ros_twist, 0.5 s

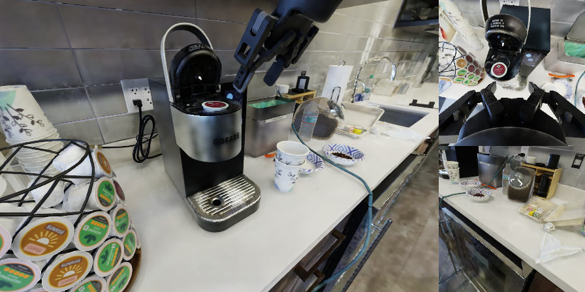R 569 387 353, 50 8 -86, 16 -99 0, 76. Camera 343 615 397, 73 -49 -47, -56 -83 0

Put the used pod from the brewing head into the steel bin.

twist: {linear: {x: 0.039, y: 0.069, z: 0.055}, angular: {x: -0.05, y: 0.28, z: 0.01}}
gripper: {position: 0.070}
